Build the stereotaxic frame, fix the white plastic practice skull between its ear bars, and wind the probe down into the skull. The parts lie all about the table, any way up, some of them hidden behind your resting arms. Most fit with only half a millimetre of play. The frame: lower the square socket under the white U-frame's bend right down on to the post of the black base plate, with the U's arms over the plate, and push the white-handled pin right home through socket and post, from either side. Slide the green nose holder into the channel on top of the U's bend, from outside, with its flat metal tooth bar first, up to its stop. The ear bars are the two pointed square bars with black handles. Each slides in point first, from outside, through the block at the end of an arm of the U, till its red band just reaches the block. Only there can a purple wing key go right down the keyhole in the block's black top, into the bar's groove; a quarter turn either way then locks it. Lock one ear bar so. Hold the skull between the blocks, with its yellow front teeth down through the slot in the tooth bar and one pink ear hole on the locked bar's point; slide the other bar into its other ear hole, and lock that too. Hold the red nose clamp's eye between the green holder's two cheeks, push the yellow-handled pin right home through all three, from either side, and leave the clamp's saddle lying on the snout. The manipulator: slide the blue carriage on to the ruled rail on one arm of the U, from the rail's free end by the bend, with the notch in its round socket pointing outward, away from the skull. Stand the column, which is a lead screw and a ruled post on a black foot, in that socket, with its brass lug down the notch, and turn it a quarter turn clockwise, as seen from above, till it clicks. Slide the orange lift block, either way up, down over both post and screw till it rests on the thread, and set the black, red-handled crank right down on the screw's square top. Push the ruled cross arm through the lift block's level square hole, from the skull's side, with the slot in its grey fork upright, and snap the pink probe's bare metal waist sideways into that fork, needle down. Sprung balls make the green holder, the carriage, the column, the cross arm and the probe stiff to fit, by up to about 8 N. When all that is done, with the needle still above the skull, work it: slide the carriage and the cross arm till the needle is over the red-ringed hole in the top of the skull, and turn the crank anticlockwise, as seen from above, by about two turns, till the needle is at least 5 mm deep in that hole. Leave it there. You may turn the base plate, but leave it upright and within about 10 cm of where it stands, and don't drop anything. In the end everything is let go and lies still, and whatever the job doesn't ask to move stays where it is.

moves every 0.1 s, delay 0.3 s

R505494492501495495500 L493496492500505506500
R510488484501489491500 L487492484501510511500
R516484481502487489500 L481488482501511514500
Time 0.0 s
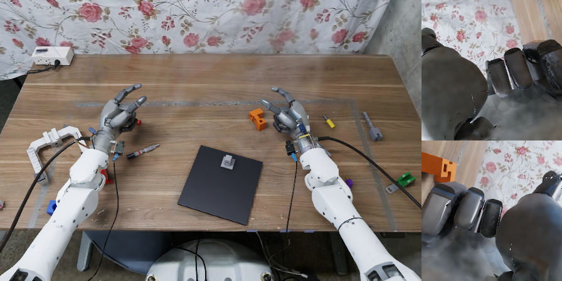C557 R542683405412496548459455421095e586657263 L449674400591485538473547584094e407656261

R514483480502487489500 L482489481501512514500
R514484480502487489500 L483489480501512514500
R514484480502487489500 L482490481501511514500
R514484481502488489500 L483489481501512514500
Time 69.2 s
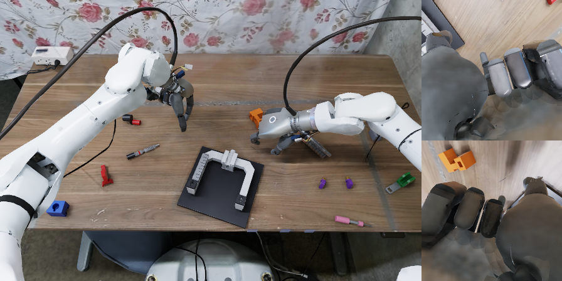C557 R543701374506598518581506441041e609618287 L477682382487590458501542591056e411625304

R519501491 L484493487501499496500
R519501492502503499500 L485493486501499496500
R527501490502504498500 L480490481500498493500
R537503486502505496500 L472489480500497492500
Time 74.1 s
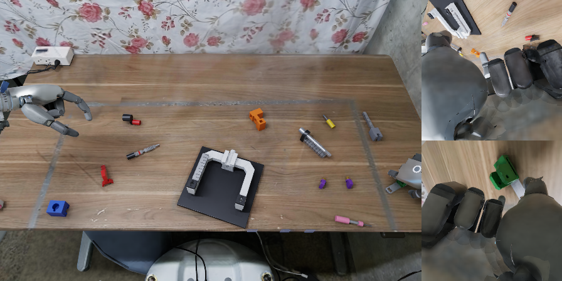C557 R642706346543586528546506411041e622618235 L417654360558573464514535593056e376620261

R504503506
R504505504500501499500e497509504
R504506503e496511503
R501506502
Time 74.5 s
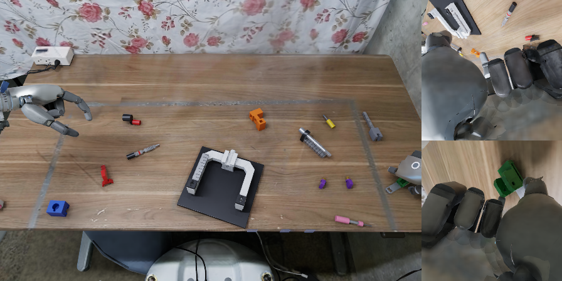C557 R644708349544586527545505411041e622619239 L417654360558573464514535593056e376620261

R501505502
R502507501
R502505500
R501502500
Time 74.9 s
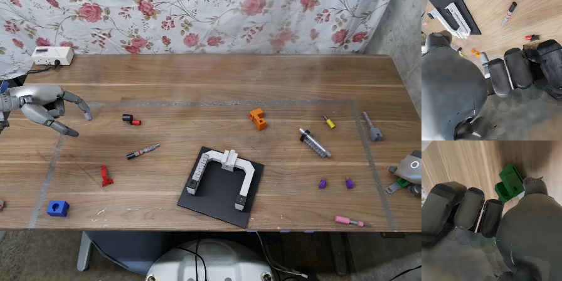C557 R645710350545585527545505411041e621621241 L417654360558573464514535593056e376620261

hold
R500500500500500500460
R500501500500500500460
R500501500500500500479
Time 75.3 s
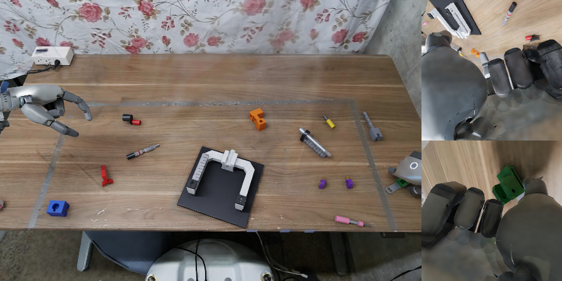C557 R645711350544586526545505411041e621622241 L417654360558573464514535593056e376620261

R500500500500500500479
R500500500500500500479
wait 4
R500497500
R500494500
R500484500
R500477500
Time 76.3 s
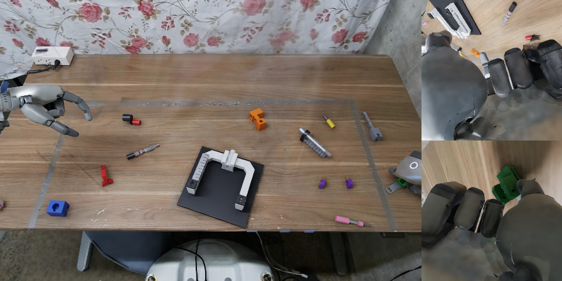C557 R645711350545586526544504411023e621621241 L417654360558573464514535593056e376620261

R501465502
R500459502
R500471503
R500488502
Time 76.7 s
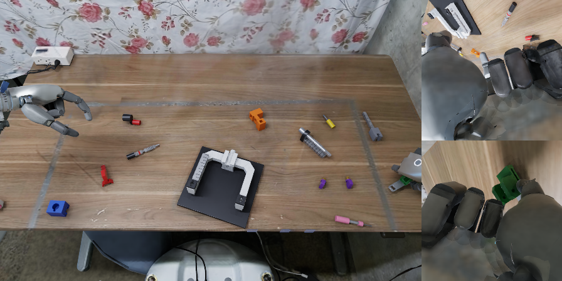C557 R645704350544586526544504410023e622619240 L417654360558573464514535593056e376620261

hold
hold
hold
hold
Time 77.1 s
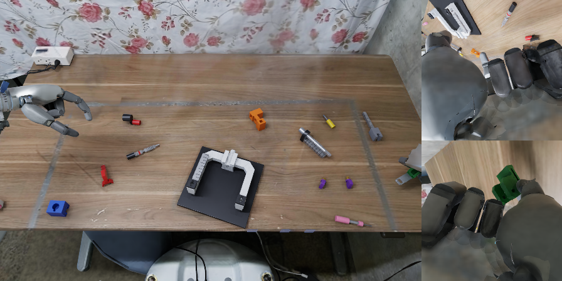C557 R645697350545586527544505411023e623617238 L417654360558573464514535593056e376620261

R486496505500497500490
R472493510500495500490
R464492512500494500490
R476495508500496500490
R476496509500495500490
R471496511500494500490
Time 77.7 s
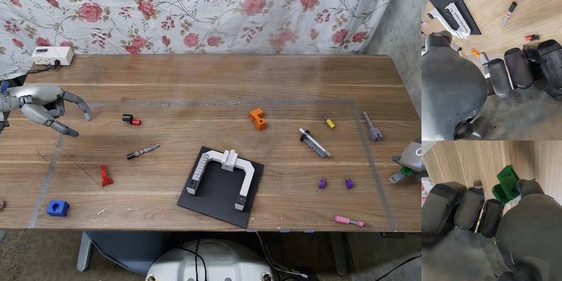C557 R637695353543586528548504413023e623617239 L417654360558573464514535593056e376620261

R463495513500493500490e498508508
R477497508500496500490e497511505
R475497509500496501490
R471497512500495500490
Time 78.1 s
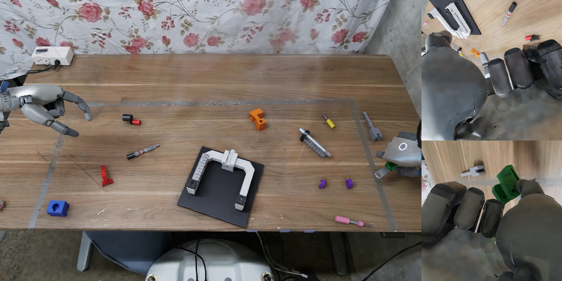C557 R626693356541586531555504416023e623617241 L417654360558573464514535593056e376620261

R463497513501493500490
R476498509501496500490
R476498508500496500490
R471498511500495500490e497508512
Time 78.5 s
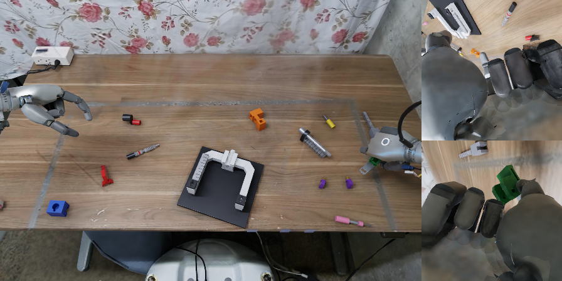C557 R615693360539586534560504420023e622619244 L417654360558573464514535593056e376620261

R463497513500493500490e496510514
R475499508500495500490
R475498509501496500490
R470500510500495500490
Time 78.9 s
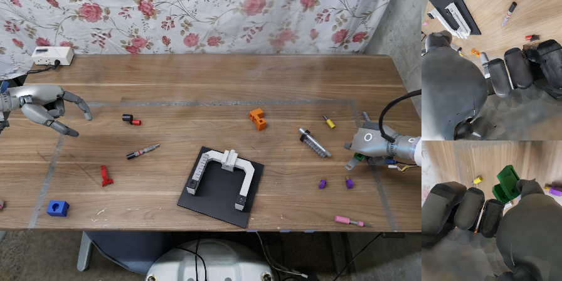C557 R604692363537586536565504424023e621621247 L417654360558573464514535593056e376620261

R462499512500493501490
R476499508500496500490
R476500508500496500490e495509512
R469501511500495500490e493511516
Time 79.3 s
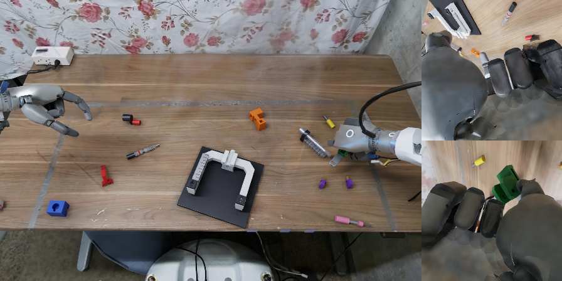C557 R593692367534586539570504429023e620623252 L417654360558573464514535593056e376620261

R462500512500493501490
R476499508500495501490
R476501508500496500490
R470502511500495500490
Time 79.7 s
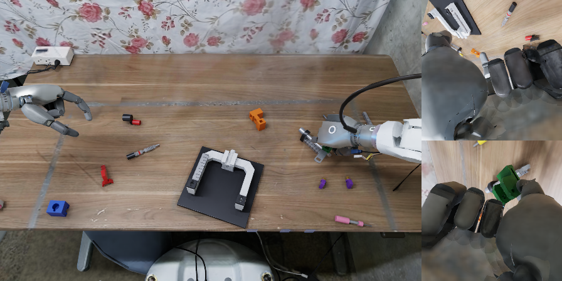C557 R582692370531586541575504434023e618626258 L417654360558573464514535593056e376620261

R462502511500493501490
R477501508500496500490
R478501508500496500490
R471502510500495500490
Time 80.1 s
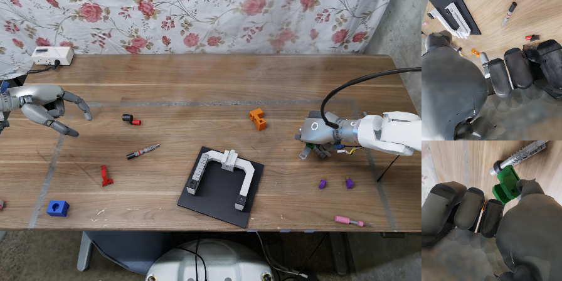C557 R570692374528586543579505439023e615629264 L417654360558573464514535593056e376620261

R463502512500494500490
R477502508500496500490
R477502508500496500490
R472504511500495500490
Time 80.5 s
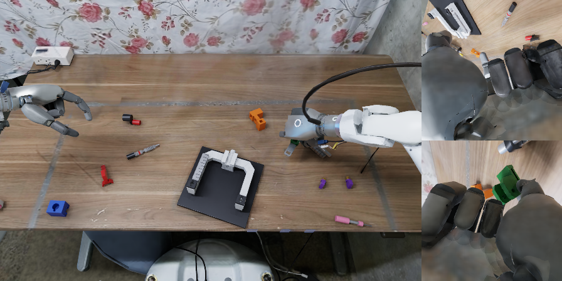C557 R560693377525586544583505444023e610632271 L417654360558573464514535593056e376620261

R462503511500493501490
R477502507500496500490
R478502508500496500490
R472505511500495499490
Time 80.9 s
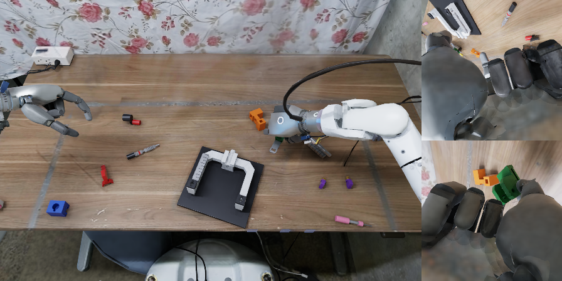C557 R548694381522586546586505450023e605634278 L417654360558573464514535593056e376620261

R463505511500494500490
R476503507500496500490
R479504507500496500490e491495515
R476505509500496500490e489495518
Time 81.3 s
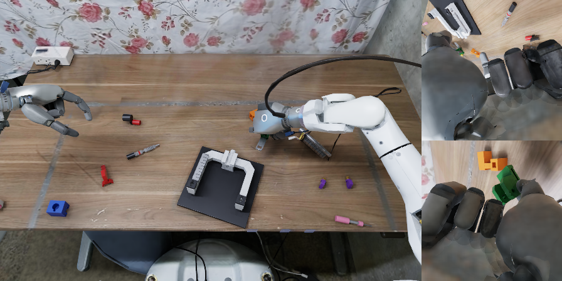C557 R537696385519586548589505456023e600635285 L417654360558573464514535593056e376620261

R472505509500495500490
R478505507500496500490
R487503505
R489503501499498500490
